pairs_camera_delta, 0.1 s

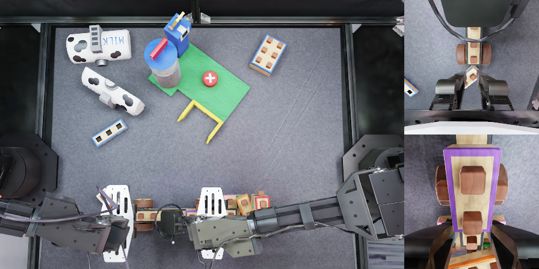R 46 202 769, 20 11 97, -1 -99 11, 31. L -169 195 728, 0 11 99, 1 99 -11, 17. Camera 844, 0 -12 -99

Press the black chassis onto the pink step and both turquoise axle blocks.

R: position x=+10 y=+0 z=-1 rotation rx=+0.2 ry=+0.0 rz=+0.1 grip=-31 | L: position x=-4 y=+1 z=-10 rotation rx=+0.0 ry=-0.4 rz=+0.2 grip=+22
